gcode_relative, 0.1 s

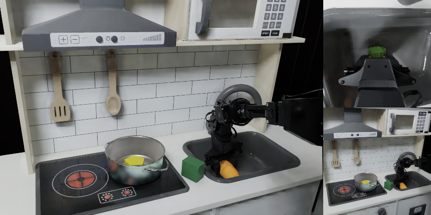R 364 -114 -32, 7 -21 -98, -8 -98 20, 34. Camera -99 289 356, 83 -41 -38, -42 -90 4

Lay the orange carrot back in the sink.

G91 G1 X-0.3 Y0.1 Z-0.6 A0.0 B0.0 C0.0 S0.0
